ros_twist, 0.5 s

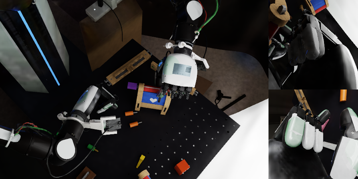R 396 -25 59, 21 33 -92, 68 -73 -11, 21, tips 38 95 69, 39 49 74, 23 74 4, 40 72 -8, 55 70 -19. L 462 108 124, -38 -49 -79, 67 -73 13, 16, tips 18 -92 79, 18 -48 81, 14 -73 18, 31 -73 7, 48 -74 -3. Camera 647 -201 913, -28 30 -91, 73 68 0

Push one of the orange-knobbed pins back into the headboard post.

right_twist: {linear: {x: 0.020, y: 0.035, z: -0.028}, angular: {x: -0.21, y: -0.11, z: 0.21}}
right_gripper: {position: 0.028}
right_thumb: {thumb_x: 0.000, thumb_y: 0.000, thumb_z: 0.000}
right_index: {index_x: 0.000, index_y: 0.000, index_z: 0.000}
right_middle: {middle_x: 0.000, middle_y: 0.000, middle_z: 0.000}
right_ring: {ring_x: 0.000, ring_y: 0.000, ring_z: 0.000}
right_little: {little_x: 0.000, little_y: 0.000, little_z: 0.000}
left_twist: {linear: {x: 0.000, y: 0.000, z: 0.000}, angular: {x: 0.00, y: 0.00, z: 0.00}}
left_gripper: {position: 0.000}
left_thumb: {thumb_x: 0.000, thumb_y: 0.000, thumb_z: 0.000}
left_index: {index_x: 0.000, index_y: 0.000, index_z: 0.000}
left_middle: {middle_x: 0.000, middle_y: 0.000, middle_z: 0.000}
left_ring: {ring_x: 0.000, ring_y: 0.000, ring_z: 0.000}
left_little: {little_x: 0.000, little_y: 0.000, little_z: 0.000}
